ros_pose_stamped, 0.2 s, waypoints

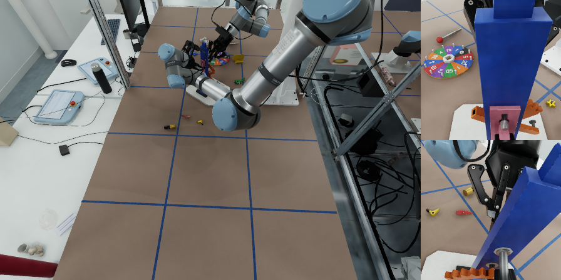R 430 -1 234, 61 43 -67, 74 -60 30, 12. L 480 63 217, -46 -56 -69, -78 63 0, 11. Camera 383 1114 1006, 2 -57 -82, -100 -4 0
right_pose: {position: {x: 0.4297, y: -0.0013, z: 0.2339}, orientation: {x: -0.796, y: -0.448, z: -0.405, w: 0.039}}
right_gripper: {position: 0.0125}
left_pose: {position: {x: 0.4803, y: 0.0632, z: 0.2168}, orientation: {x: 0.397, y: -0.830, z: 0.166, w: 0.354}}
left_gripper: {position: 0.0106}

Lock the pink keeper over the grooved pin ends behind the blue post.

right_pose: {position: {x: 0.4247, y: -0.0048, z: 0.2394}, orientation: {x: -0.796, y: -0.448, z: -0.406, w: 0.039}}
right_gripper: {position: 0.0223}
left_pose: {position: {x: 0.4791, y: 0.0622, z: 0.2168}, orientation: {x: 0.395, y: -0.831, z: 0.167, w: 0.354}}
left_gripper: {position: 0.0000}
